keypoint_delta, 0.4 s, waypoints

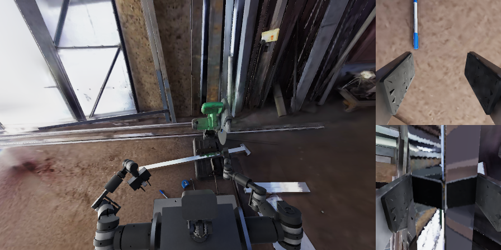R 328 1268 697, 19 62 76, 17 74 -65, 57. L -366 1219 374, 27 93 -24, -67 0 -74, 49. Camera 1396, -2 77 64, 100 3 0

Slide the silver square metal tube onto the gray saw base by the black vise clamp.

R500497501502509492498492507 L501501499496500495503500502
